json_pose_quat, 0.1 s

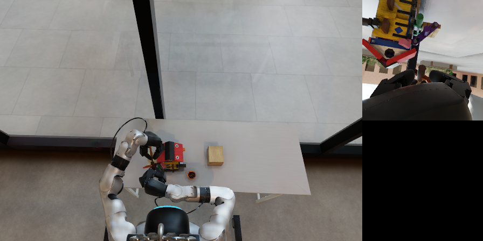R 257 77 197, 90 12 -43, -20 97 -15, 25, tips -20 71 129, -21 102 123, -51 43 53. L 306 82 215, -67 2 -74, 40 -83 -39, 6, tips 18 76 122, 13 84 121, 47 33 51. Camera 31 -30 1110, 45 -1 -89, 0 -100 2
{"right": {"position": [0.257, 0.077, 0.197], "rotation": [0.535, -0.123, 0.836, -0.009], "gripper": 0.025, "thumb": [-0.020, 0.071, 0.129], "index": [-0.021, 0.102, 0.123], "middle": [-0.051, 0.043, 0.053]}, "left": {"position": [0.306, 0.082, 0.215], "rotation": [0.115, -0.894, -0.270, 0.339], "gripper": 0.006, "thumb": [0.018, 0.076, 0.122], "index": [0.013, 0.084, 0.121], "middle": [0.047, 0.033, 0.051]}}

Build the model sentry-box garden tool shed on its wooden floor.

{"right": {"position": [0.264, 0.077, 0.189], "rotation": [0.527, -0.121, 0.841, -0.012], "gripper": 0.031, "index": [-0.021, 0.101, 0.123]}, "left": {"gripper": 0.000}}
